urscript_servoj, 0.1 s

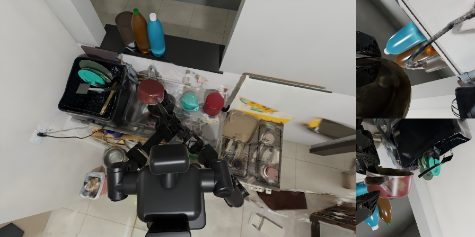R joints 23 -26 23 -137 61 -5 9, 371 17 433, 74 67 7, 14 -26 96, 49. L joints -25 2 -46 -65 158 4 -72, 585 67 399, 80 29 52, -50 80 33, 9. Camera 20 -44 1450, 32 0 -95, -3 -100 -1
servoj([0.3963, -0.4555, 0.3946, -2.3991, 1.0589, -0.0920, 0.1492]) # right
rq_move(122) # right
servoj([-0.4357, 0.0272, -0.7953, -1.1283, 2.7562, 0.0645, -1.2567]) # left
rq_move(231) # left

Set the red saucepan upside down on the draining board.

servoj([0.3563, -0.4354, 0.4075, -2.3793, 1.0593, -0.0885, 0.1648]) # right
rq_move(119) # right
rq_move(255) # left
